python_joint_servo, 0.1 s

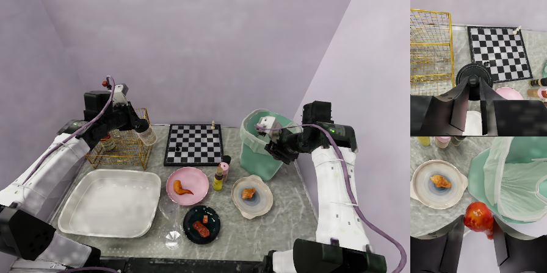R joints -10 82 101 -76 -25 -71, 320 -316 316, 57 33 -76, 80 -43 42, 42. L joints -11 87 89 -27 0 -13, 447 210 322, 89 -19 -42, -11 -97 21, 13. Camera -99 -64 803, 70 0 -71, 3 -100 2
right.servo_j([-0.172, 1.426, 1.771, -1.331, -0.437, -1.241])
right.gripper.move(0.042)
left.servo_j([-0.199, 1.524, 1.562, -0.475, 0.008, -0.225])
left.gripper.move(0.013)

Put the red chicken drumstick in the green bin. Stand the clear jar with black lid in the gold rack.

right.servo_j([-0.247, 1.544, 1.940, -1.246, -0.620, -1.183])
right.gripper.move(0.000)
left.servo_j([-0.118, 1.618, 1.809, -0.657, 0.009, -0.222])
left.gripper.move(0.000)
